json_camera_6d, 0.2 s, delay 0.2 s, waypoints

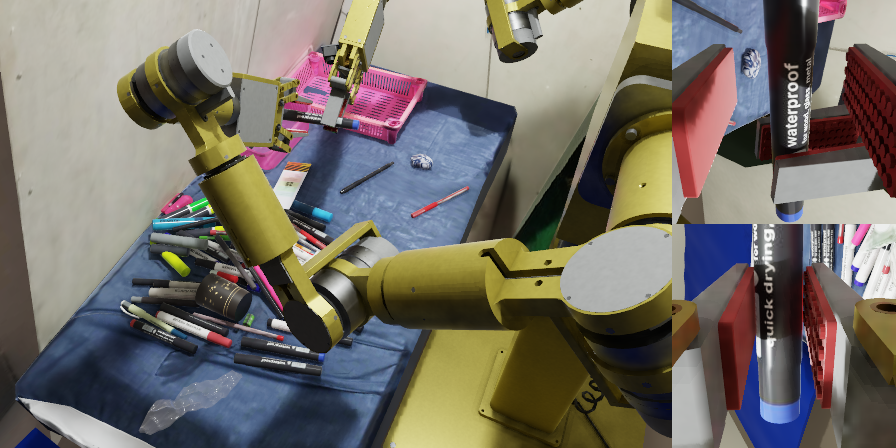R -7 -166 954, -32 94 -12, 13 17 98, 17. L -56 -168 949, 42 -10 90, 14 -97 -18, 41. Camera 865, 0 -67 -74
{"right": {"position": [-0.007, -0.166, 0.954], "rotation": [-0.938, -0.297, 0.180, 0.133, 0.173, 0.976], "gripper": 0.017}, "left": {"position": [-0.056, -0.168, 0.949], "rotation": [-0.898, -0.202, 0.390, 0.141, -0.974, -0.178], "gripper": 0.041}}

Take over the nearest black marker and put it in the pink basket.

{"right": {"position": [-0.006, -0.165, 0.954], "rotation": [-0.936, -0.300, 0.186, 0.139, 0.171, 0.975], "gripper": 0.009}, "left": {"position": [-0.064, -0.166, 0.933], "rotation": [-0.900, -0.206, 0.385, 0.147, -0.973, -0.177], "gripper": 0.083}}
